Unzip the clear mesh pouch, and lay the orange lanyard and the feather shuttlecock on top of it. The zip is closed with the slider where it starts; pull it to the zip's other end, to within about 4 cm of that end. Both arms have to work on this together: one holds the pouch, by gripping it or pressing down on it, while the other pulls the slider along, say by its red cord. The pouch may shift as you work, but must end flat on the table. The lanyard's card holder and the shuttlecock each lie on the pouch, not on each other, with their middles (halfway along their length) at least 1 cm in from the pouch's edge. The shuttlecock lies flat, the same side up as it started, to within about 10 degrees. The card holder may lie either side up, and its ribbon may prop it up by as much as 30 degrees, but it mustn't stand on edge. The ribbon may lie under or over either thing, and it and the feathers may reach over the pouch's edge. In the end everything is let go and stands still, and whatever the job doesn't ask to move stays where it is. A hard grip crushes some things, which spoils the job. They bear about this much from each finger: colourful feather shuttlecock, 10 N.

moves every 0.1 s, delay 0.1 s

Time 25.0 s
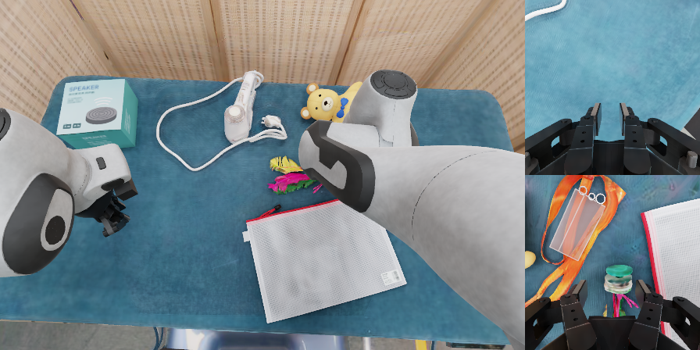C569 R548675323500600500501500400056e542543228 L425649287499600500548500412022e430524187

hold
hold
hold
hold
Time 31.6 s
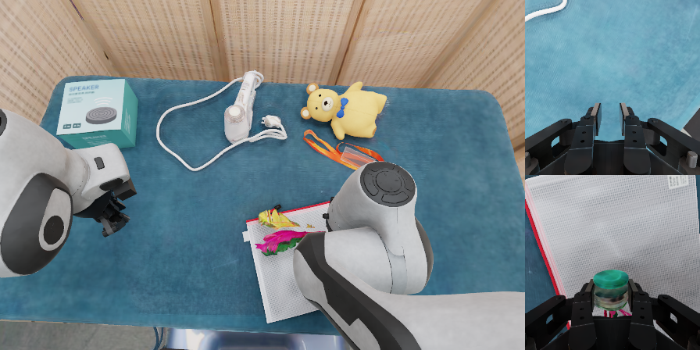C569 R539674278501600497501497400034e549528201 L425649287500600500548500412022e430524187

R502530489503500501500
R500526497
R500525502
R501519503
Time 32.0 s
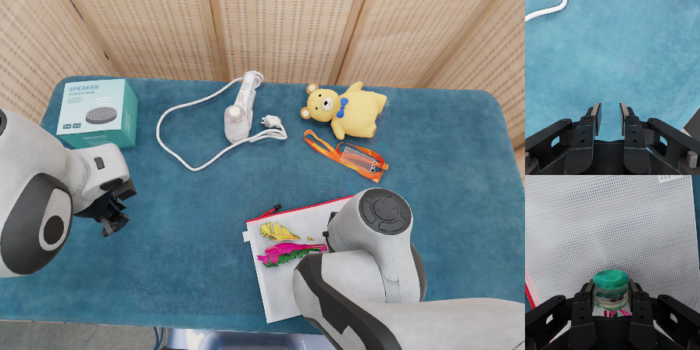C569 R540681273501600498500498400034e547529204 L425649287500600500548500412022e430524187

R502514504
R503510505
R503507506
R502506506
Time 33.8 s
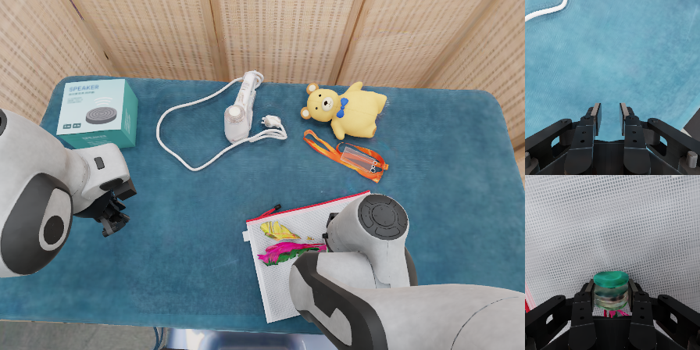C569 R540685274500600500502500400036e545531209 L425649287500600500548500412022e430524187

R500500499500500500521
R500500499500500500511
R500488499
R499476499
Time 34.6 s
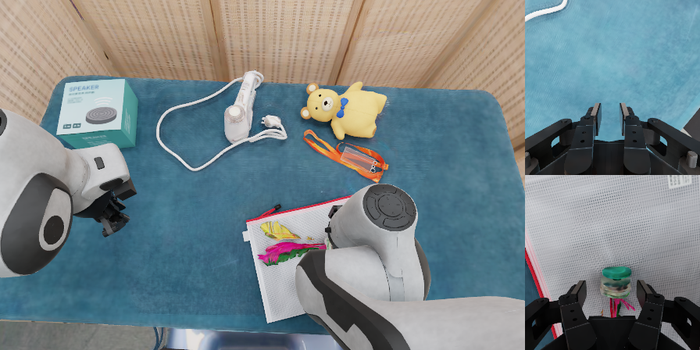C569 R541676277500600500503500400058e549528203 L425649287500600500548500412022e430524187

R535477554499516500500
R542498564498518499500
R543512569497518498500
R543520573496517498500
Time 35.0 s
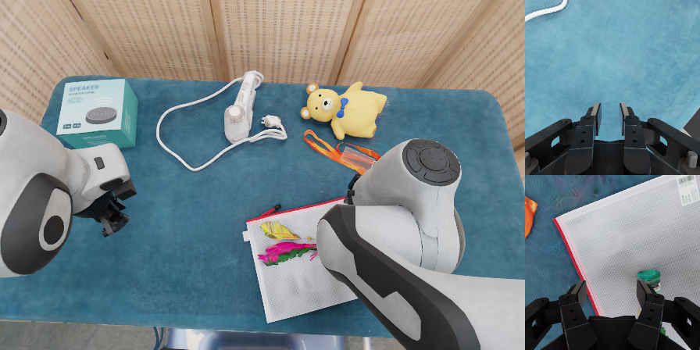C569 R549666292498600504487503401058e552528202 L425649287500600500548500412022e430524187

R542522576496517498500
R542521577496516499500
R540519575496515499500
R537516572497515499500
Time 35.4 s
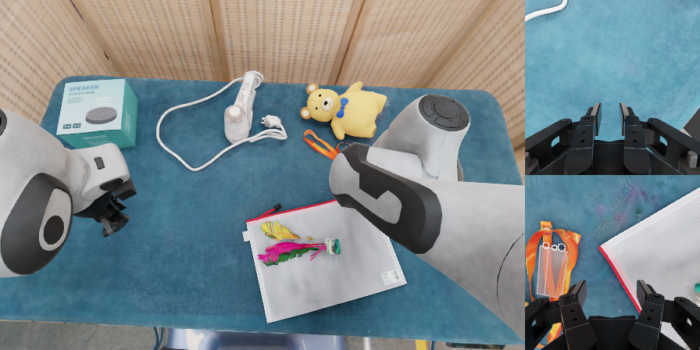C569 R562671312499600503470502405058e548536219 L425649287500600500548500412022e430524187

R529513559497512500500
R521510548497510500500
R511506531497507500500
R504502518498505500500
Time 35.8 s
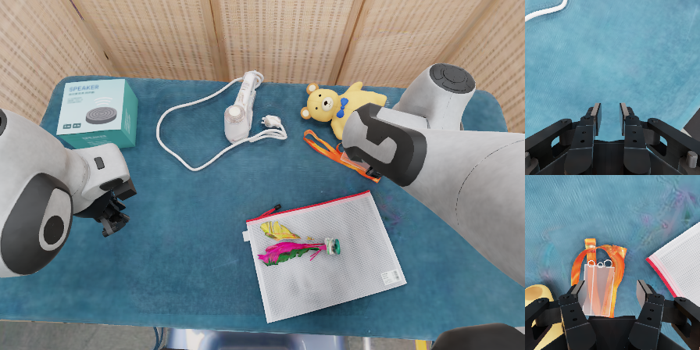C569 R571675328500600502461502408058e548546232 L425649287500600500548500412022e430524187

R499498509498504500500
R498496504498504501500
R498494502498503501500
R499494502498503501500
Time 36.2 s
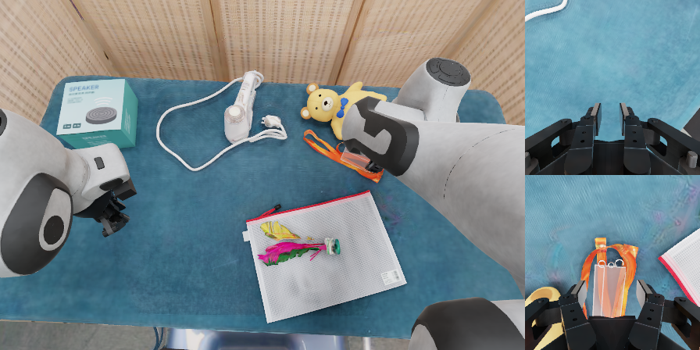C569 R572677331500600501460501409058e548549235 L425649287500600500548500412022e430524187

R500495502
R501497501
hold
hold
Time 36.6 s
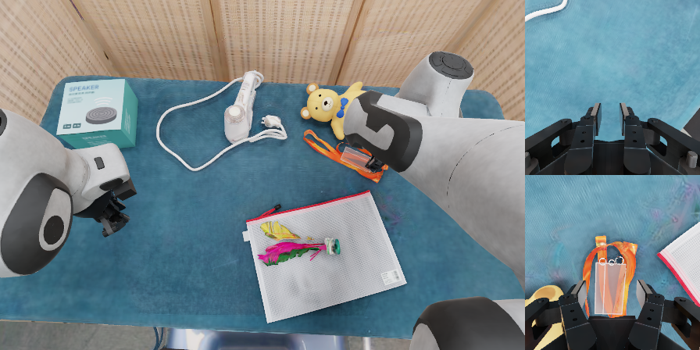C569 R572675332499600500457500410058e548549235 L425649287500600500548500412022e430524187

hold
hold
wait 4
R498511502500503499500 L500500500500500500534
R495522505500506499500 L500500500500500500534
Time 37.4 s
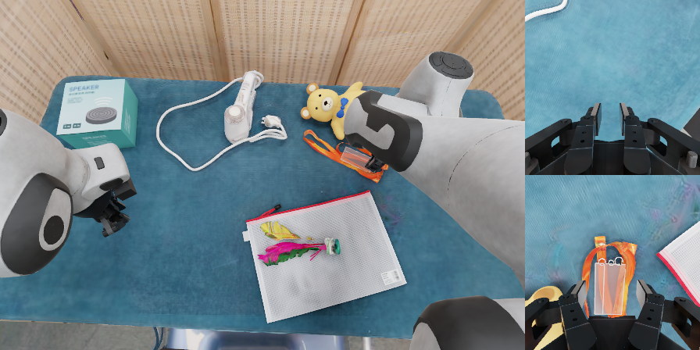C569 R572675332499600499457499410058e548549236 L425649287500600500548500412024e430524187

R495530505501505499500 L500500500500500500530
R497535506501503499500 L500500500500500500521
R499531506 L500500500500500500513
R500525507
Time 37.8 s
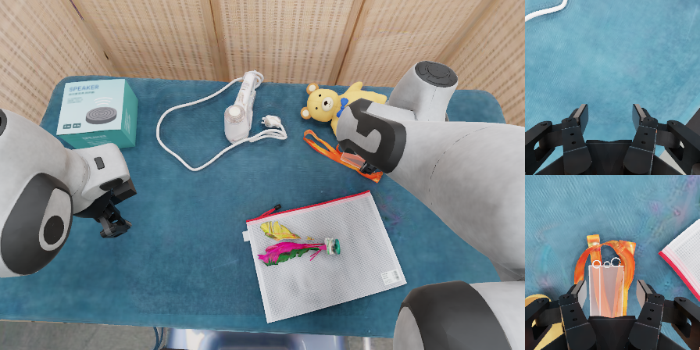C569 R570683331500600497454498411058e548552238 L425649287500600500548500412054e430524187

R501514508503501500500
R500506508504501501500
R500501507504501501500
R500501506503501501500
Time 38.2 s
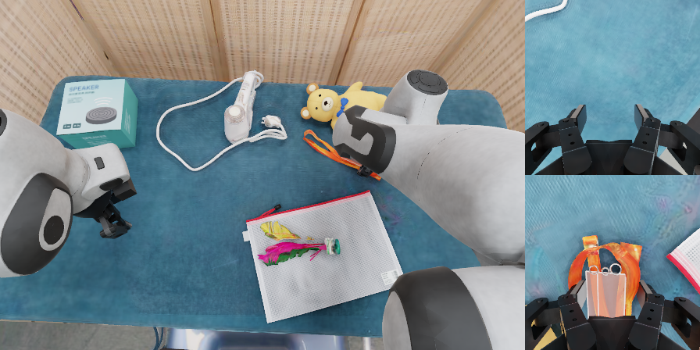C569 R570688332501600497453498412058e547555241 L425649287500600500548500412056e430524187

R500501505
R499501505
R499501504
R500501503
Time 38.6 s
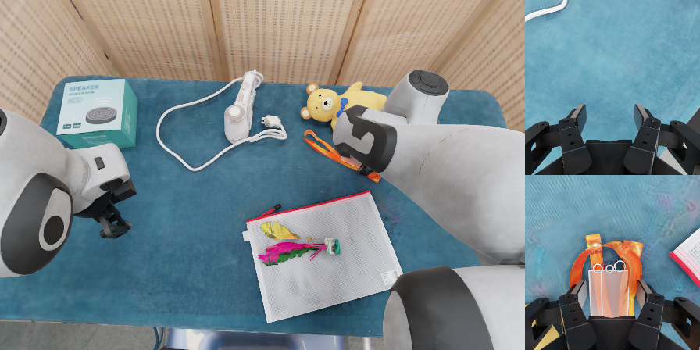C569 R570688333500600499452499412058e548555241 L425649287500600500548500412056e430524187

hold
hold
hold
hold
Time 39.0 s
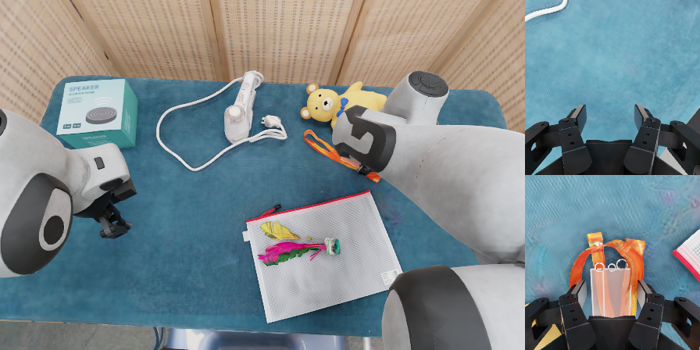C569 R570688333500600500452500412058e547556241 L425649287500600500548500412056e430524187

hold
R501500500500499500460
R501500499500500500460
R501500499500500500460
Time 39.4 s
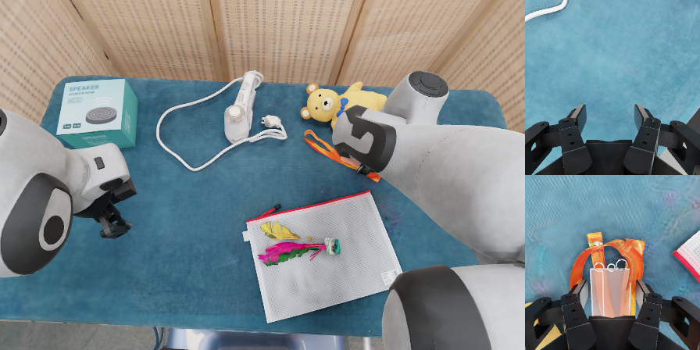C569 R570688333500600500453500412050e547556241 L425649287500600500548500412056e430524187

R500500499500500500460
R500500499500500500460
R500500499500500500460
hold
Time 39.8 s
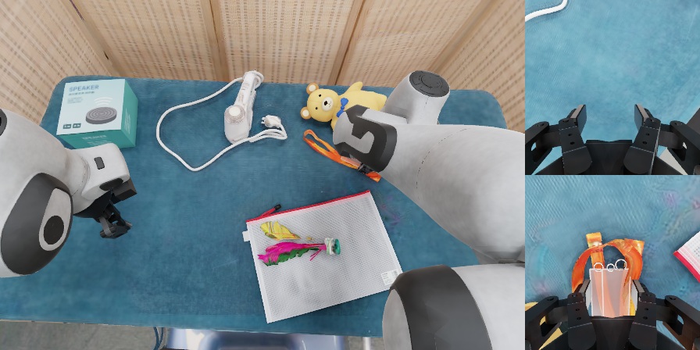C569 R570688333500600500453500412045e548556241 L425649287500600500548500412056e430524187

hold
R499489496
R499478493
R497462481
R496447467
R494450443
R490459422
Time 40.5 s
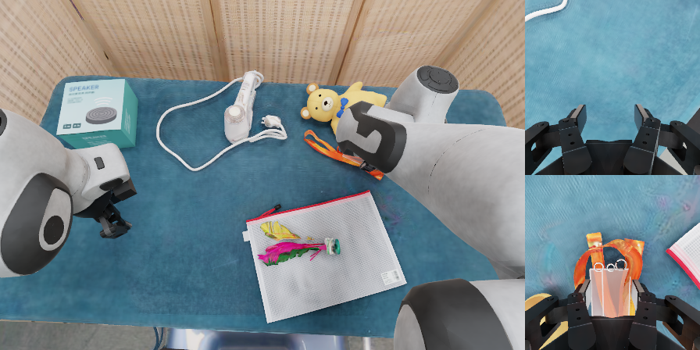C569 R570683333499600502452501412045e548552238 L425649287500600500548500412056e430524187

R488475408
R487487402
R488500408
R488509417
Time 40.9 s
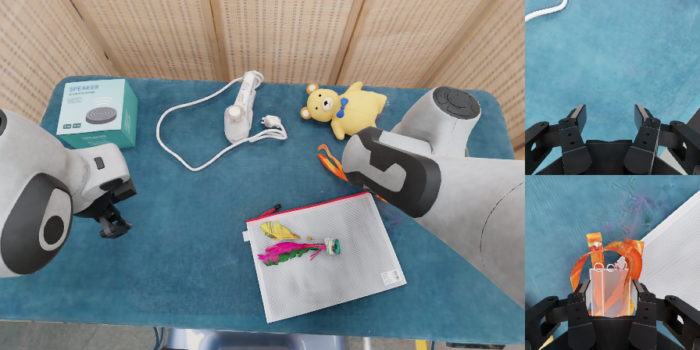C569 R568675312499600500454500411044e549539223 L425649287500600500548500412056e430524187

R490516432
R492521444
R494519460
R493516473
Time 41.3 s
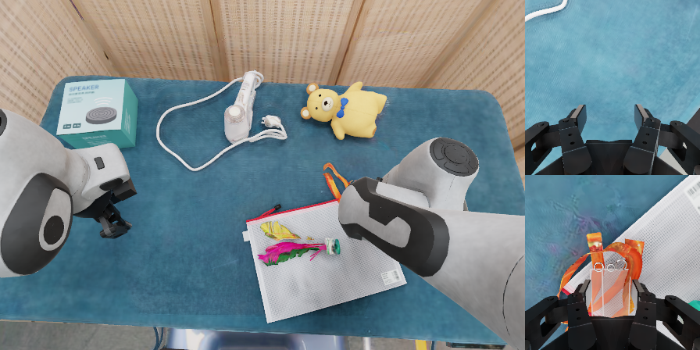C569 R566681293500600500454499411044e550534216 L425649287500600500548500412056e430524187

R493513483
R493513489
R495510492
R498508494
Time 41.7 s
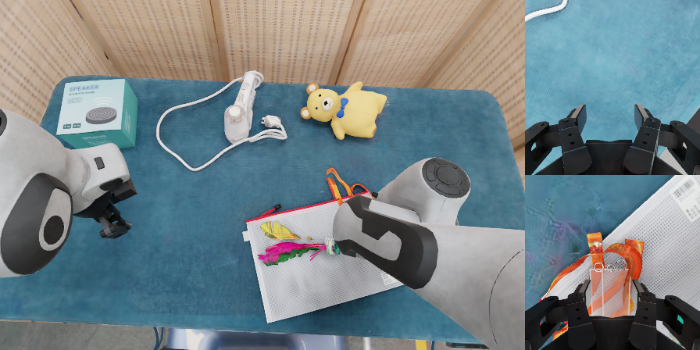C569 R565685288500600500453500412044e549534216 L425649287500600500548500412056e430524187

R499504496
R500502497
R499502497
R499502497
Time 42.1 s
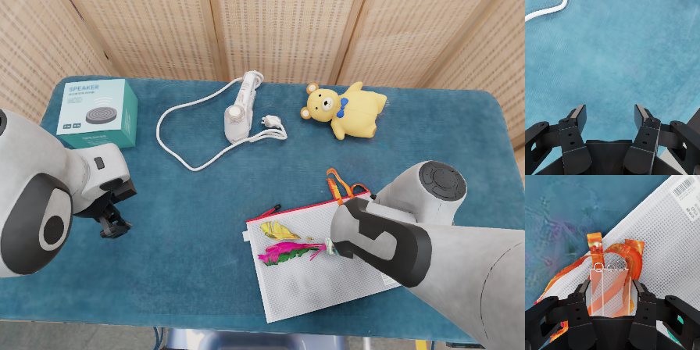C569 R565686288500600500453500412044e549535217 L425649287500600500548500412056e430524187

R499502497
R499501497
R499501497
R500501498
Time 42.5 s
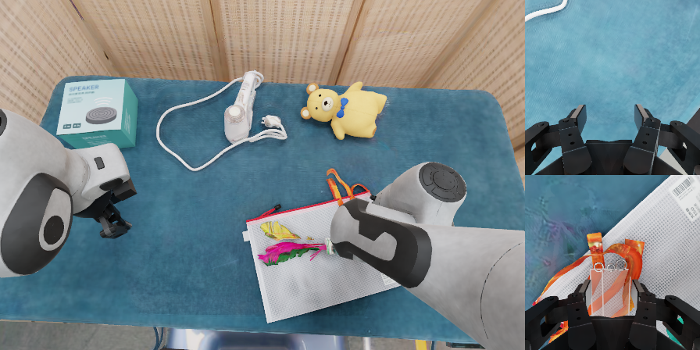C569 R565686288500600500453500412044e549535217 L425649287500600500548500412056e430524187

hold
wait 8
R500500500500500500514
R500500500500500500513
R500500500500500500513
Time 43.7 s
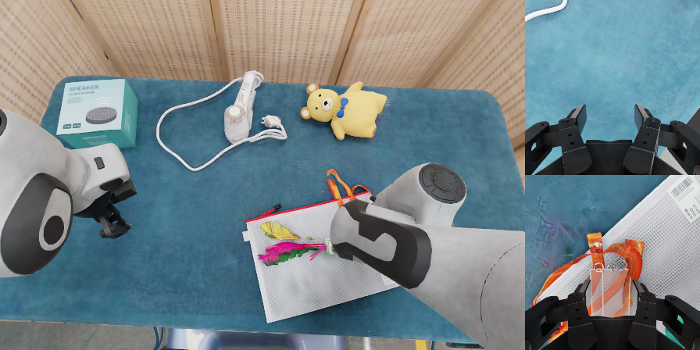C569 R565686287500600500453500412047e549535217 L425649287500600500548500412056e430524187

R500499500500500500507
R500487502
R500476502
R500454502
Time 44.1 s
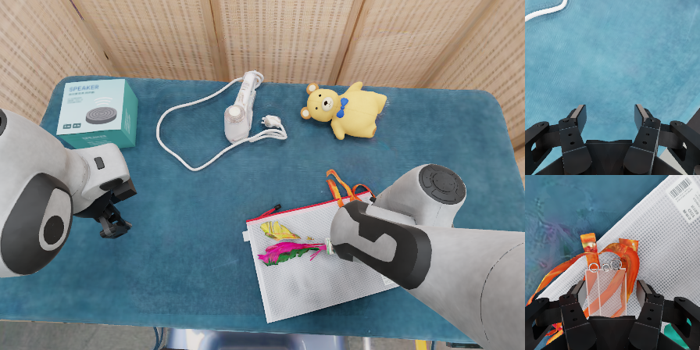C569 R565686287500600500453500412057e550534216 L425649287500600500548500412056e430524187

R501436500
R511424495
R522419491
R538431486
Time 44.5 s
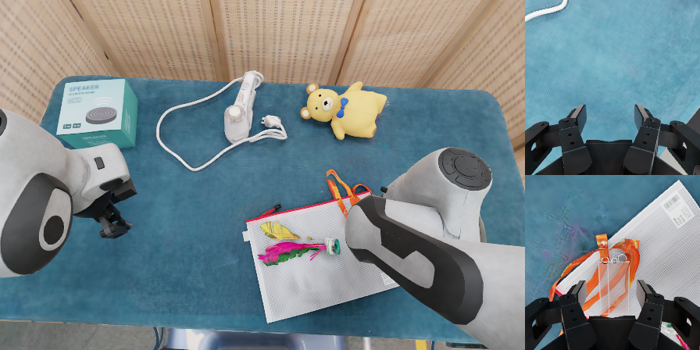C569 R567672288500600501454501411057e553529206 L425649287500600500548500412056e430524187

R549445483
R547463483
R541475484
R525485488
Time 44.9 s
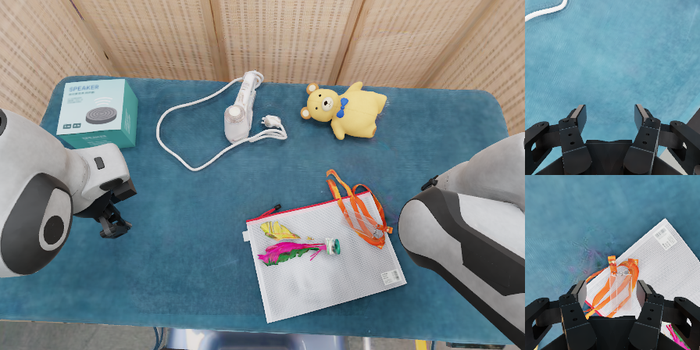C569 R578657286499600502453501412057e560525192 L425649287500600500548500412056e430524187

R512491492
R505494495
R503496495498499499500
R503496496
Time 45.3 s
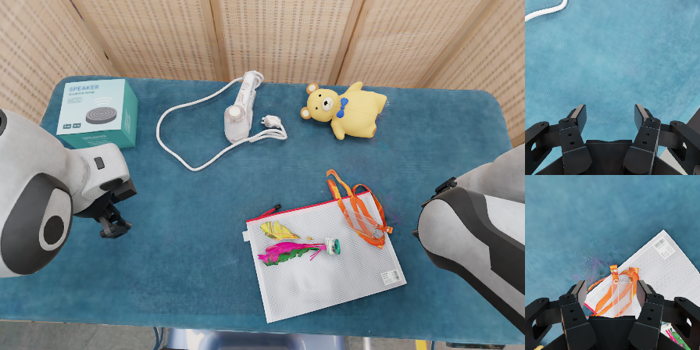C569 R584655284499600502452501412057e562525189 L425649287500600500548500412056e430524187

R502495497
R502495498
R500496500
R499498501
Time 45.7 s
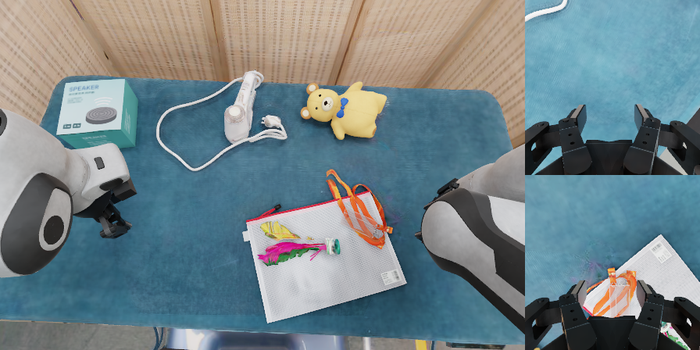C569 R585654283499600500453500412057e562525188 L425649287500600500548500412056e430524187

R498500501
R499501501
hold
hold
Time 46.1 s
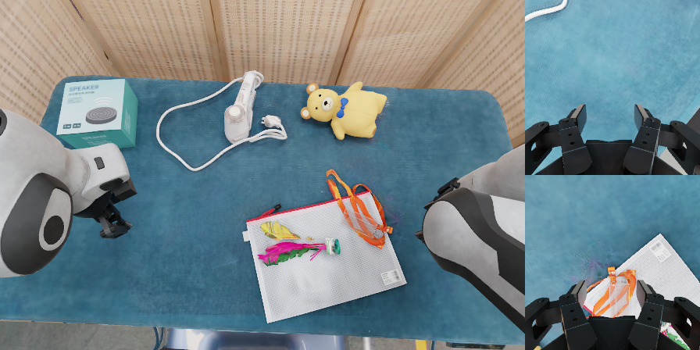C569 R584653283499600501453500412057e562525187 L425649287500600500548500412056e430524187

hold
hold
hold
hold
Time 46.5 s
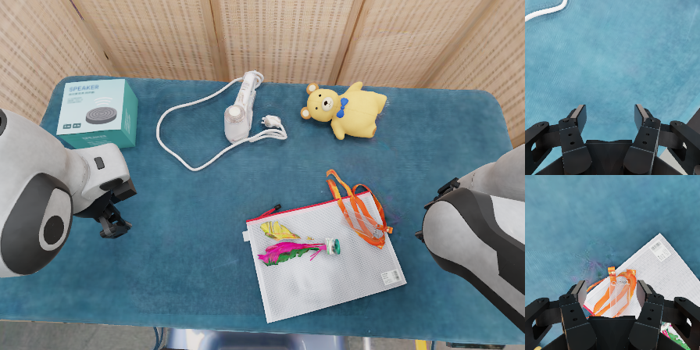C569 R585653283499600501453500412057e562525187 L425649287500600500548500412056e430524187

hold
hold
hold
hold
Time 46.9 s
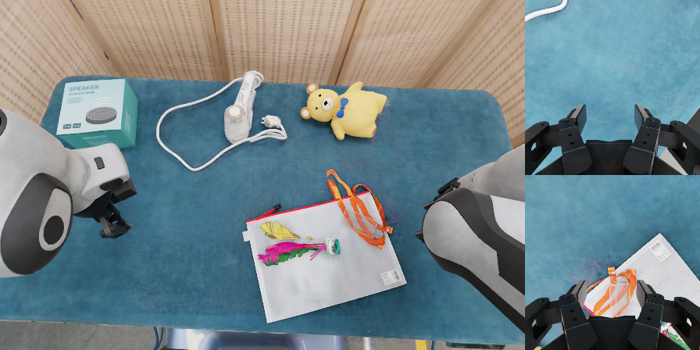C569 R585653283499600500453500412057e562525187 L425649287500600500548500412056e430524187

hold
hold
hold
hold
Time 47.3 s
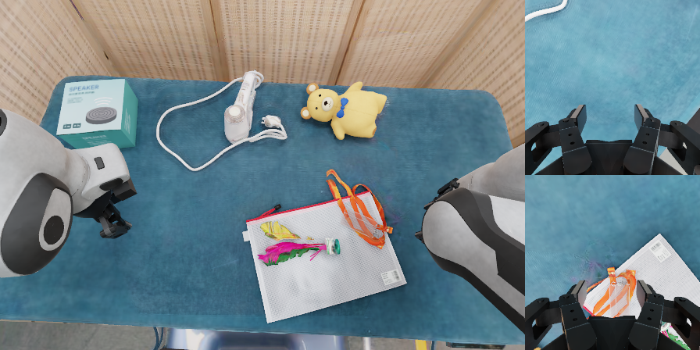C569 R585654283499600500453500412057e562525187 L425649287500600500548500412056e430524187

hold
hold
hold
hold
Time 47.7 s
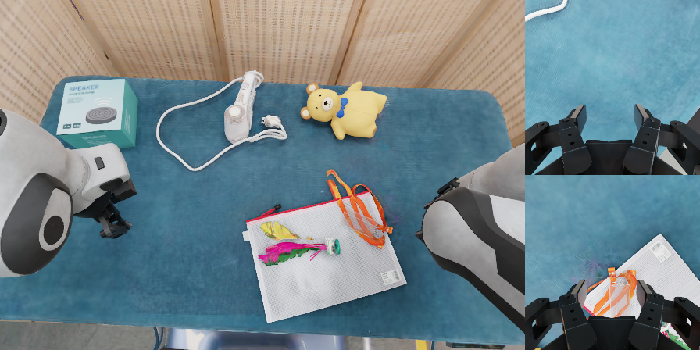C569 R585654283500600500453500412057e562525188 L425649287500600500548500412056e430524187

done
